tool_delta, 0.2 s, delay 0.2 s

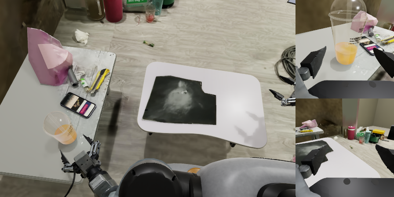R 581 745 483, -74 6 68, 68 0 74, 92. L -239 781 221, -64 23 73, 75 -2 66, 91. Camera 923, 5 88 47, 100 -5 0

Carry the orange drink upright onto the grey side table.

R500500500500500500500 L498499499500499500501
